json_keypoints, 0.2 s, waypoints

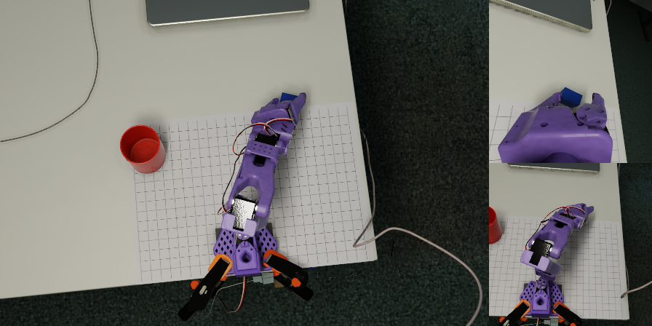R 225 -95 54, 64 -27 -72, 1 -93 36, 42. Camera -105 12 1219, 19 -2 -98, -10 -99 0
{"arm": {"points": [148.7, -61.9, 140.0, 225.0, -65.8, 42.5, 225.8, -123.7, 65.2]}}

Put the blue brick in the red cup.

{"arm": {"points": [169.4, -74.4, 157.5, 215.6, -73.5, 42.5, 236.0, -127.2, 67.2]}}
